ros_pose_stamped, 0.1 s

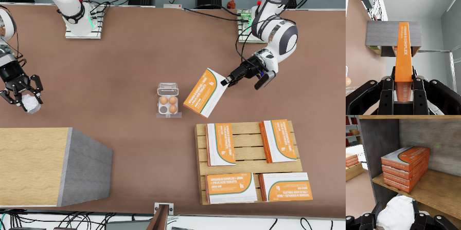R 608 -492 311, 77 51 -38, 55 -83 0, 53. L 495 229 296, 56 -83 1, 1 2 100, 25. Camera 876 35 1040, -32 0 -95, -2 100 0
right_pose: {position: {x: 0.6081, y: -0.4921, z: 0.3112}, orientation: {x: -0.796, y: -0.238, z: -0.533, w: 0.161}}
right_gripper: {position: 0.0525}
left_pose: {position: {x: 0.4954, y: 0.2293, z: 0.2956}, orientation: {x: 0.671, y: 0.212, z: 0.201, w: 0.681}}
left_gripper: {position: 0.0255}

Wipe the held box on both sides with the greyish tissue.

right_pose: {position: {x: 0.5631, y: -0.4314, z: 0.3527}, orientation: {x: -0.772, y: -0.284, z: -0.531, w: 0.204}}
right_gripper: {position: 0.0120}
left_pose: {position: {x: 0.4922, y: 0.1338, z: 0.3077}, orientation: {x: 0.694, y: 0.128, z: 0.124, w: 0.698}}
left_gripper: {position: 0.0000}
